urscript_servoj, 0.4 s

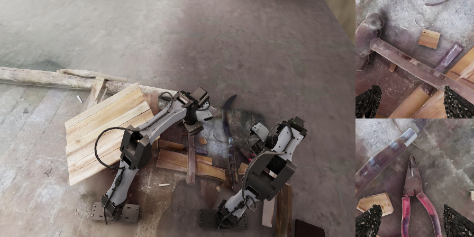R joints -38 99 79 -66 -23 -83, 299 -380 121, 28 27 -92, 71 -71 1, 64. L joints -40 127 124 -74 3 20, 366 -85 144, 15 -18 -97, -87 -50 -4, 68. Camera -144 -28 977, 55 2 -83, 6 -100 2
servoj([-0.6715, 1.7359, 1.3848, -1.1580, -0.4004, -1.4543]) # right
rq_move(80) # right
servoj([-0.6974, 2.2155, 2.1665, -1.2842, 0.0467, 0.3449]) # left
rq_move(70) # left

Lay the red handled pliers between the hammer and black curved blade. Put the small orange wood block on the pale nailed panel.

servoj([-0.6920, 1.8231, 1.3495, -1.1116, -0.4617, -1.5961]) # right
servoj([-0.7327, 2.3775, 2.2824, -1.2420, 0.1198, 0.4828]) # left
rq_move(71) # left
